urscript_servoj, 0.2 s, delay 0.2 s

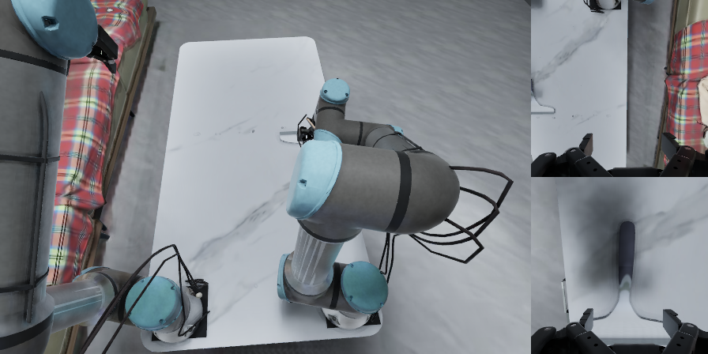R joints 76 -85 123 -140 -87 -14, 520 -230 104, 21 0 -98, 0 100 0, 88. L joints 75 -109 74 -71 -86 -14, 378 306 568, 29 0 -96, 0 100 0, 88. Camera -138 -11 961, 52 -3 -85, -7 -100 -1
servoj([1.3235, -1.4782, 2.1469, -2.4476, -1.5196, -0.2407]) # right
rq_move(0) # right
servoj([1.3150, -1.9036, 1.2834, -1.2369, -1.4966, -0.2485]) # left
rq_move(0) # left

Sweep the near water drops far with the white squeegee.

servoj([1.3226, -1.5577, 2.0774, -2.2992, -1.5194, -0.2416]) # right
